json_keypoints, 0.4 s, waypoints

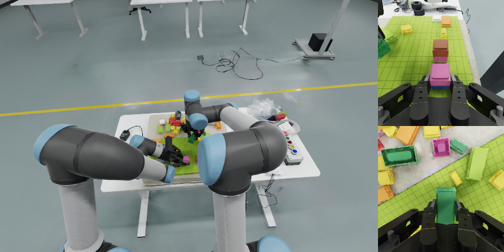R 603 -32 121, -2 0 -100, -48 -88 1, 30. L 473 26 86, 2 -77 -64, -100 -3 1, 30. Camera -100 12 946, 69 -2 -72, -6 -100 -3
{"right": {"points": [604.5, -32.3, 241.3, 614.6, -10.6, 121.1, 590.9, -54.3, 121.5]}, "left": {"points": [471.0, 118.0, 162.8, 448.1, 25.5, 85.8, 497.7, 26.8, 85.5]}}

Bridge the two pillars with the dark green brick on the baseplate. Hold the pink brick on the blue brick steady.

{"right": {"points": [536.1, -25.3, 274.6, 544.9, -20.4, 154.6, 527.5, -30.3, 154.6]}, "left": {"points": [471.1, 118.6, 161.2, 462.9, 25.6, 85.2, 482.9, 26.0, 85.2]}}
